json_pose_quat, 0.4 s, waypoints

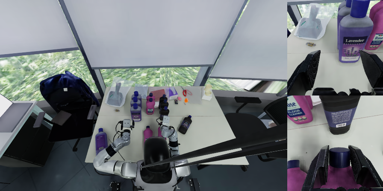R 349 -109 110, 75 -9 -65, -18 -98 -7, 31. L 333 170 194, 95 -2 -30, -3 -100 -4, 63. Camera -107 62 1010, 64 -1 -76, -3 -100 -1
{"right": {"position": [0.349, -0.109, 0.110], "rotation": [0.007, 0.904, -0.096, 0.417], "gripper": 0.031}, "left": {"position": [0.333, 0.170, 0.194], "rotation": [0.005, -0.807, 0.024, -0.590], "gripper": 0.063}}

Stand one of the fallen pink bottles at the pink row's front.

{"right": {"position": [0.345, -0.104, 0.171], "rotation": [0.016, 0.816, -0.072, 0.574], "gripper": 0.000}, "left": {"position": [0.316, 0.168, 0.211], "rotation": [-0.030, -0.794, 0.037, -0.606], "gripper": 0.064}}
